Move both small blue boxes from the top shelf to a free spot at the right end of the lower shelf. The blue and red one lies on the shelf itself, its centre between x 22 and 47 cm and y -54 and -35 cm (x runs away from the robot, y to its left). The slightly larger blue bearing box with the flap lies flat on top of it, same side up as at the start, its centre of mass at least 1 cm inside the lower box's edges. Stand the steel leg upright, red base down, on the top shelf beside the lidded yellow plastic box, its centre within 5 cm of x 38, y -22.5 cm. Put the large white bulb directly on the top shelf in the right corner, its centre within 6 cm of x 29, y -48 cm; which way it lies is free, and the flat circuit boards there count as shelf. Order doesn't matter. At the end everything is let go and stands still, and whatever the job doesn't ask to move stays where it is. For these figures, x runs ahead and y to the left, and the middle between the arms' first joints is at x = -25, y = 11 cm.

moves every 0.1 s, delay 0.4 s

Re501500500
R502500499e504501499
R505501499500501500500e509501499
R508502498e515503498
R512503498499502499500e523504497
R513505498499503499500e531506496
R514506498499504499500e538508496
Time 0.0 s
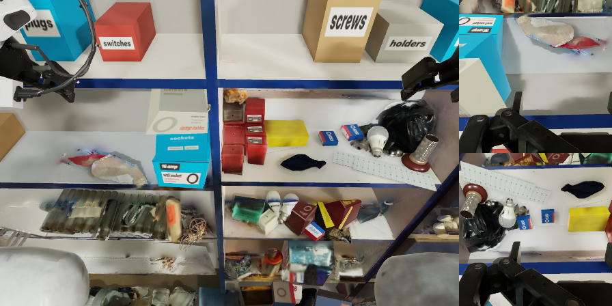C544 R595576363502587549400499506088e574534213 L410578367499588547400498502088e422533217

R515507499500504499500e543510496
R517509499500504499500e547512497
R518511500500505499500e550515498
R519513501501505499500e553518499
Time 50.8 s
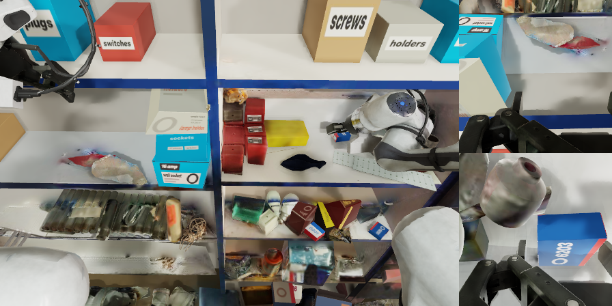C544 R604669451493578562401500490077e645572317 L410578367499588547400498502088e422533217

R501500501500499500460
R501500501500499500460
R500500501500499500460
R501501501500500500460
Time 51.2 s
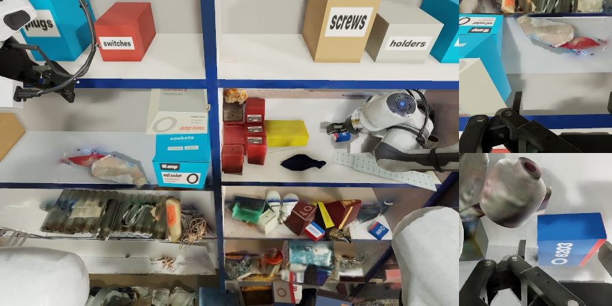C544 R603669451494578563401500489076e645573316 L410578367499588547400498502088e422533217

R500501501500500500460
R500501501500500500460
hold
hold
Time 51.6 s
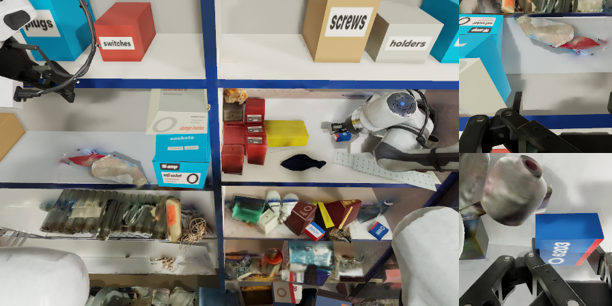C544 R604669451493578563401500489052e645573316 L410578367499588547400498502088e422533217

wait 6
R499499501501500501490
R498497500
R496493500504500501490
R494489498506500501490
R490481495510501502490
R486474491513502504490
R484471477513505504490
R483471464512508505490
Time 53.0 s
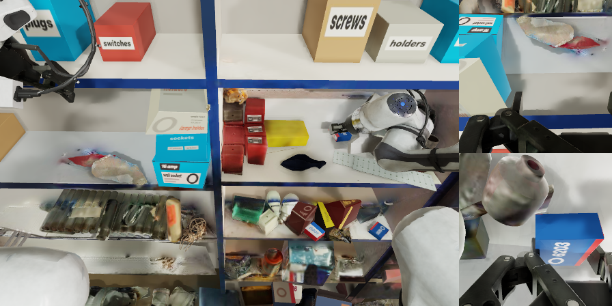C544 R604669452494577563401501489052e645573316 L410578367499588547400498502088e422533217

R484475448510511504490
R483478438508513503490
R486481427505518502490
R489482420503521502490
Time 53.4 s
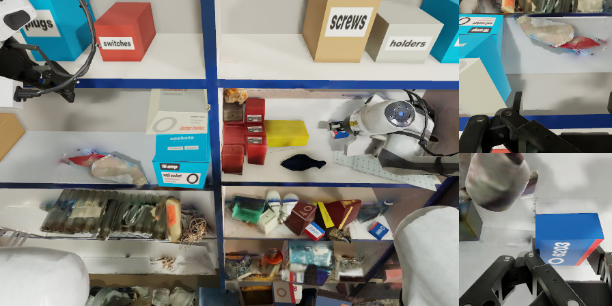C544 R601664451495569572400503491052e648575312 L410578367499588547400498502088e422533217

R497483418500526502490
R504484417498529502490
R512486421496530502490
R517490422494531502490
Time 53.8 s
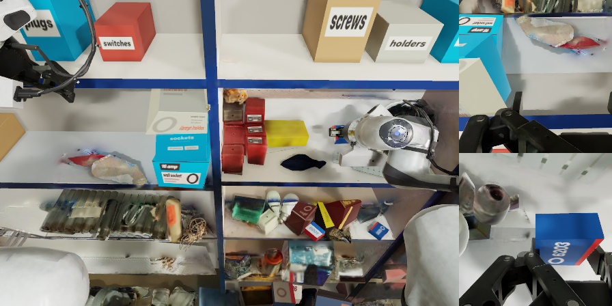C544 R599658437505563577400501506052e653576298 L410578367499588547400498502088e422533217

R520494424492531503490
R522496426491531503490
R524499428491531504490
R525501429491531504490
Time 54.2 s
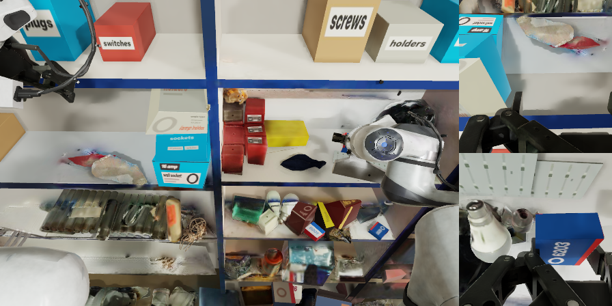C544 R602653419526564573406499534052e656574284 L410578367499588547400498502088e422533217

R527507428491531504490
R527512428491531504490
R527523427492531504490
R527532426494531504490
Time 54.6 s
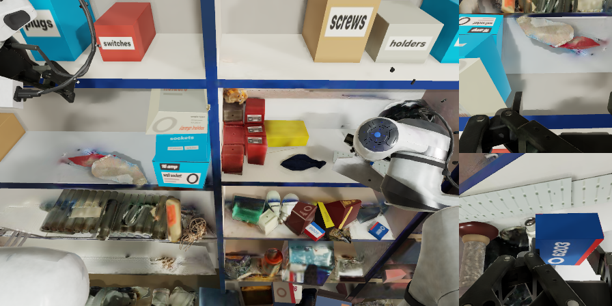C544 R610649403542571557422497563052e656571276 L410578367499588547400498502088e422533217

R524545429495528503490
R521557432495525502490
R516569438496520500490
R514573447497516498490
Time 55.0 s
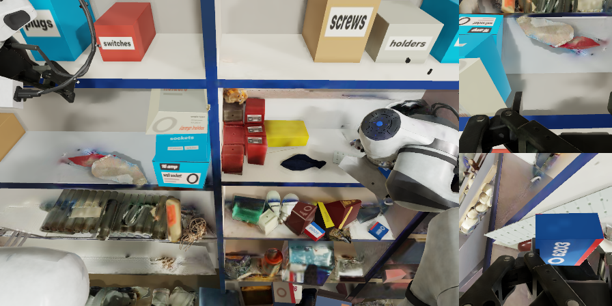C544 R620651388553577537446497584052e656570270 L410578367499588547400498502088e422533217

R515575458499511496490
R516576467499508495490
R517575480500504495490
R517574490501502496490
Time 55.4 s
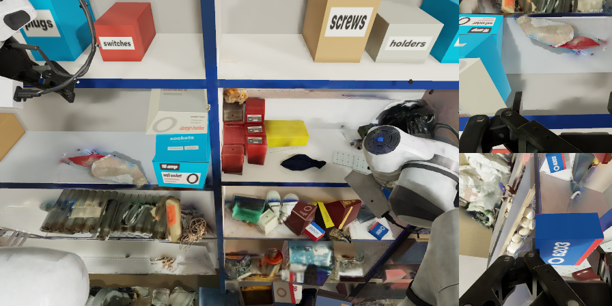C544 R626665374555580522466498594052e656572267 L410578367499588547400498502088e422533217

R518570500501499497490
R519567506501497498490e500519535
R519562513501495499490e499517535
R520557517501494499490
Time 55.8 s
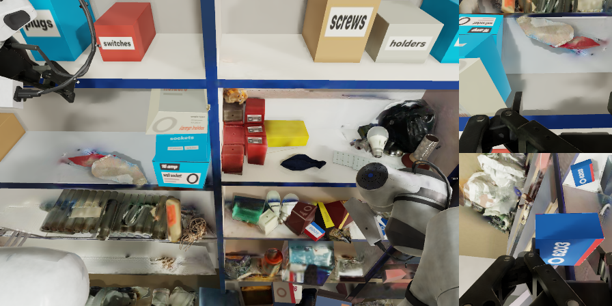C544 R632690364559579515476500597052e657578271 L410578367499588547400498502088e422533217

R522550521501493498490
R522545523501492498490e495508536
R522541523500491499490e494505536
R523537523500490498490
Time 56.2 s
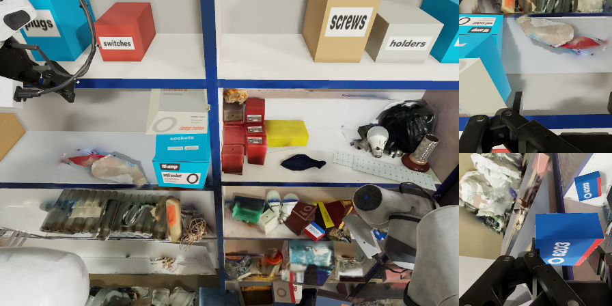C544 R638709368559579518471500596052e657585280 L410578367499588547400498502088e422533217

R524531523500490498490
R524528522500491498490e491501532
R522527518500492498490e491501531
R522525517501492498490
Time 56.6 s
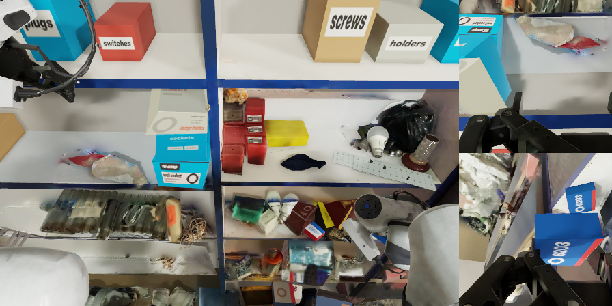C544 R642722375557579522465499594052e657589289 L410578367499588547400498502088e422533217

R522520517501493498490
R522518516502494498490e490500525
R521515513501495498490e491499523
R521513511501495498490
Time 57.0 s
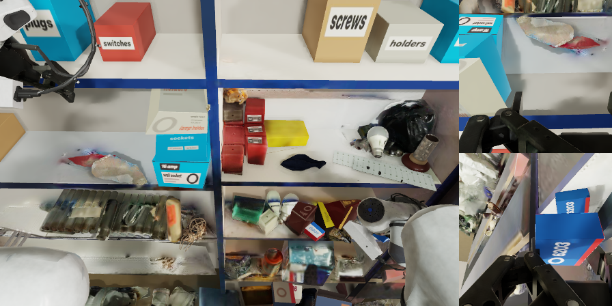C544 R646731383555579527456500590052e654592298 L410578367499588547400498502088e422533217

R520508511502496498490
R519506510503497498490
R518502505503499498490e495494512
R516499502e496491510
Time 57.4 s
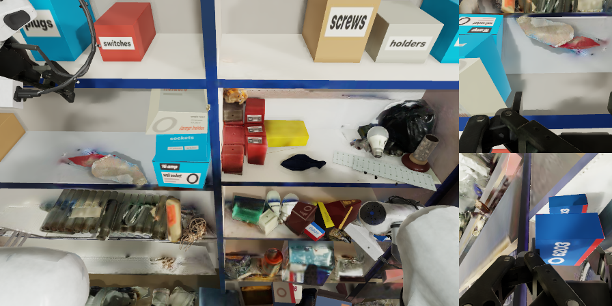C544 R649739388552579531449501586052e651595305 L410578367499588547400498502088e422533217

R515496501
R515492501
R515491501
R516491499
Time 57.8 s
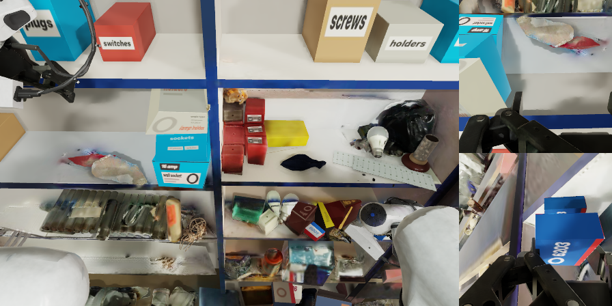C544 R650743391552579533446501584052e650596309 L410578367499588547400498502088e422533217

R515491499
R511490499
R507491500
R502492500
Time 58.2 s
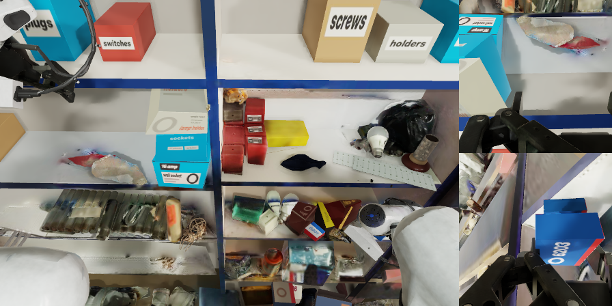C544 R651744391552579533446501584052e649597310 L410578367499588547400498502088e422533217

R498495500
R496498498
R496500497
R498501497
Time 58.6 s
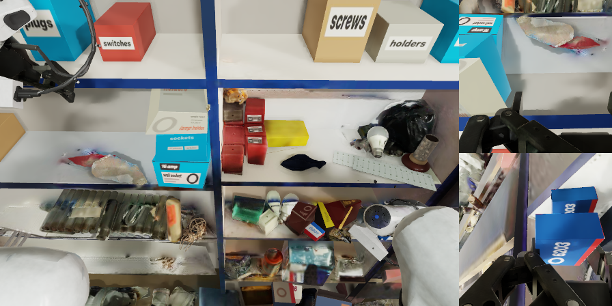C544 R655742391553578534447500585052e649595310 L410578367499588547400498502088e422533217

R500500498
R502500499
R502499500
R502499500
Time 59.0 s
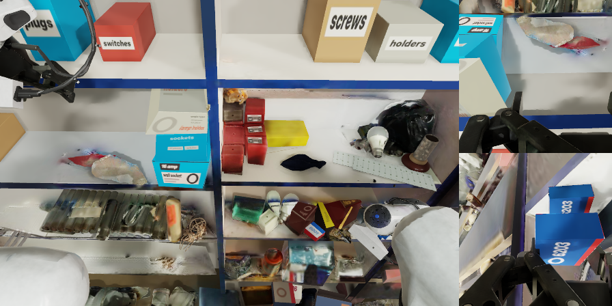C544 R654741392553578535446499584052e649594311 L410578367499588547400498502088e422533217

hold
hold
hold
hold
hold
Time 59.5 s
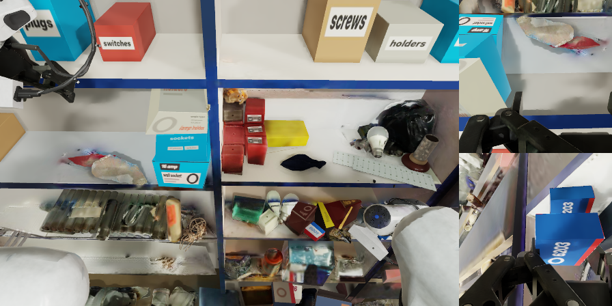C544 R654741391553578534446500584052e649593311 L410578367499588547400498502088e422533217

R501503505499498501490
R503506511499496501490
R506511518499493501490
R508516525499491501490
R506517522499492501490e490515516
R504523520499493500490e488520518
R501528518499494500490
R499528517500495501490
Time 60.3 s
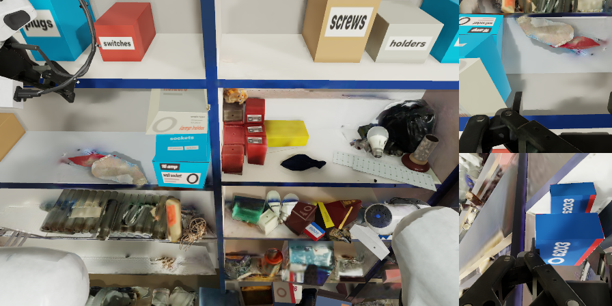C544 R655741393552578535444500583052e649594312 L410578367499588547400498502088e422533217

R498528514500496501490
R499528511500497501490e489525512
R500527508e489523511
R500524508
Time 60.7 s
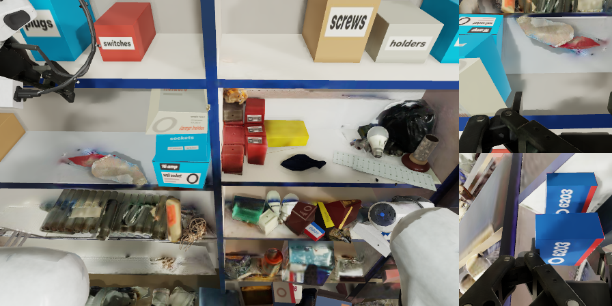C544 R657743397551577538440501580052e647595314 L410578367499588547400498502088e422533217

R499522509
R499522509
R499522508
R499520507
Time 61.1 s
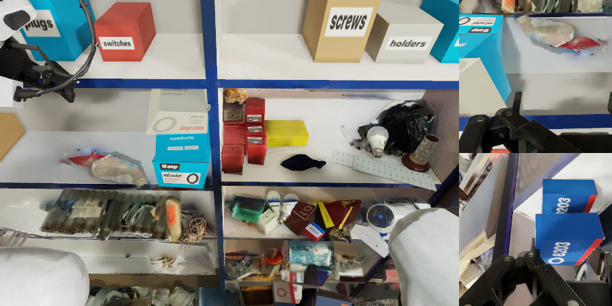C544 R658747398551577538439501579052e645598316 L410578367499588547400498502088e422533217

R498517506e491515508
R498515506e492512508
R498513506
R500510507
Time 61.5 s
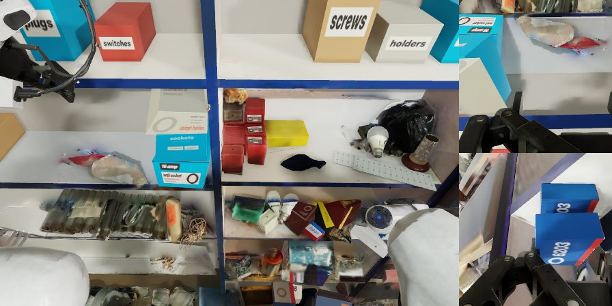C544 R658749399551577539438501579052e644600318 L410578367499588547400498502088e422533217

R502507506
R504504504
R504502501
R503501499
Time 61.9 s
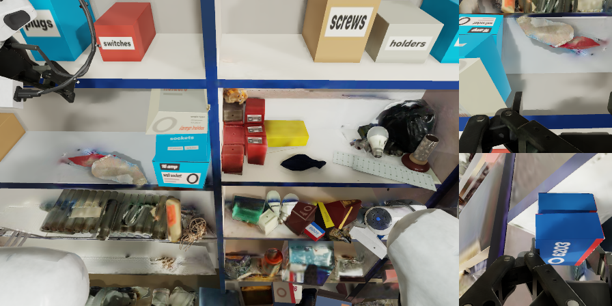C544 R657752400549578539437500578052e643602319 L410578367499588547400498502088e422533217

R501501498
R501501497
R500500497
R500500497
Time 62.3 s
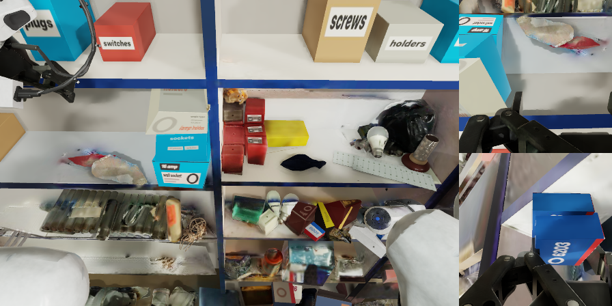C544 R657753402549578540437500578052e642604320 L410578367499588547400498502088e422533217

R500500497
R500500498
R500500498
R500500498
R500500498
R500500498
R500500498
R500500498
R500500498
R500500498
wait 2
R500500498499500500519
R499500498499500500519
R499499498499500500519
R499499499500500500513
R499496503
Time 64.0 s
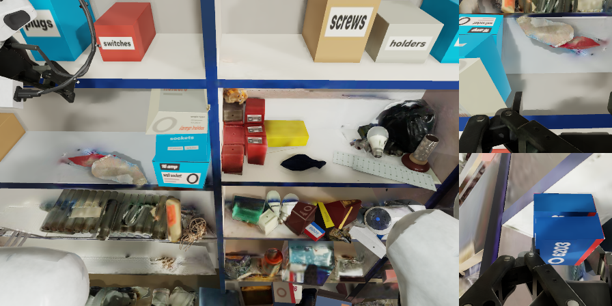C544 R657753401549578540437500578052e642604320 L410578367499588547400498502088e422533217

R499495505
R494493502501501500500
R490491498
R483488490502503499500
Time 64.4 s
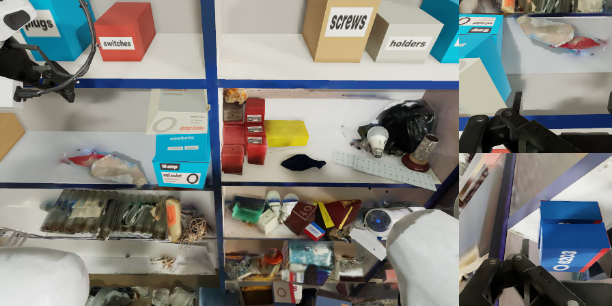C544 R657754399549578539437501578071e642604320 L410578367499588547400498502088e422533217

R478485483502504499500e503479503
R474477477502504498500e504470502
R472470474502504498500
R473458469502504498500
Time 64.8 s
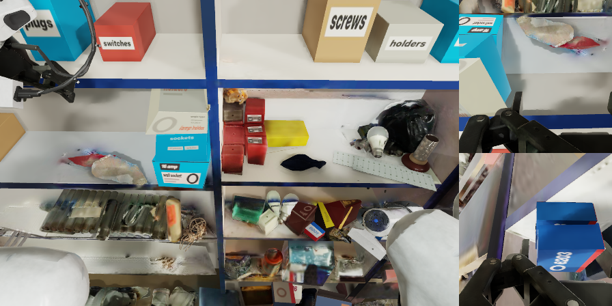C544 R656754399550578539438501578071e642604320 L410578367499588547400498502088e422533217

R474449465502505498500
R477438459502506499500
R480431453501507499500e517438475
R482425449500509500500e517434468
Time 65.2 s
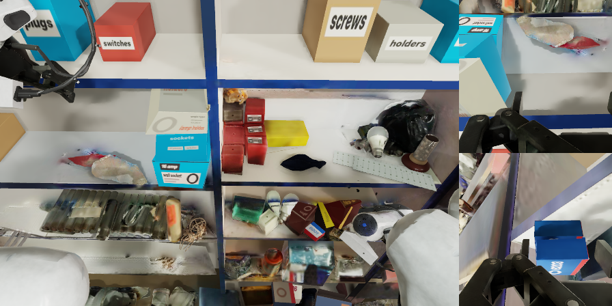C544 R648752393553576537442501582071e643600320 L410578367499588547400498502088e422533217

R484423445499510500500
R485422445499509500500
R486421446499509499500
R488418452499508498500e497428465
